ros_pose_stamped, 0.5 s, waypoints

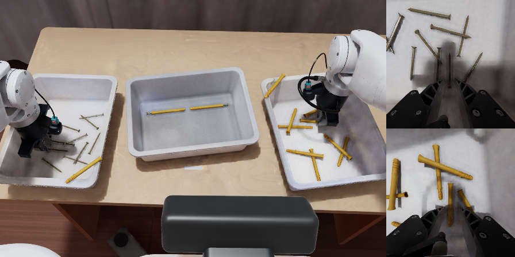R 511 -305 17, 0 0 -100, 100 -9 0, 24. L 421 421 16, 0 0 -100, -99 10 0, 20. Camera -10 32 835, 51 1 -86, 1 -100 0
right_pose: {position: {x: 0.5107, y: -0.3046, z: 0.0173}, orientation: {x: -0.738, y: -0.675, z: 0.000, w: 0.002}}
right_gripper: {position: 0.0244}
left_pose: {position: {x: 0.4208, y: 0.4205, z: 0.0157}, orientation: {x: 0.671, y: -0.742, z: 0.001, w: 0.000}}
left_gripper: {position: 0.0197}

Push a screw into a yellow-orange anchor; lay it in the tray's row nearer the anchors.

right_pose: {position: {x: 0.5107, y: -0.3046, z: 0.0213}, orientation: {x: -0.739, y: -0.674, z: -0.003, w: 0.001}}
right_gripper: {position: 0.0000}
left_pose: {position: {x: 0.4208, y: 0.4205, z: 0.0217}, orientation: {x: 0.675, y: -0.737, z: 0.002, w: 0.003}}
left_gripper: {position: 0.0000}
